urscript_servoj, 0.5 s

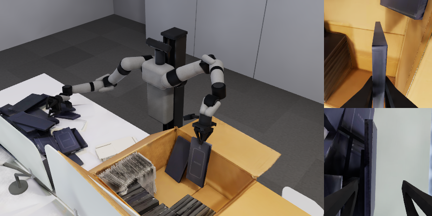R joints -8 40 18 -86 -44 -49 -13, 628 -343 114, 86 50 -7, 6 4 100, 58. L joints -25 127 -19 -84 26 -38 -69, 381 594 276, 26 9 -96, -97 1 -26, 14. Torso joints 437. Base. Camera 1356 1270 1263, -60 -57 -56, -69 73 0
servoj([-0.1440, 0.6987, 0.3069, -1.5040, -0.7700, -0.8536, -0.2192]) # right
rq_move(91) # right
servoj([-0.4317, 2.2134, -0.3260, -1.4710, 0.4548, -0.6634, -1.2023]) # left
rq_move(215) # left
set_torso([0.437])
set_base([0.000, 0.000, 0.0000])

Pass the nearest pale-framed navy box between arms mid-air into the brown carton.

rq_move(84) # right
servoj([-0.4021, 2.2155, -0.3551, -1.5284, 0.3975, -0.6242, -1.1097]) # left
rq_move(228) # left
set_base([0.000, 0.000, -0.0004])
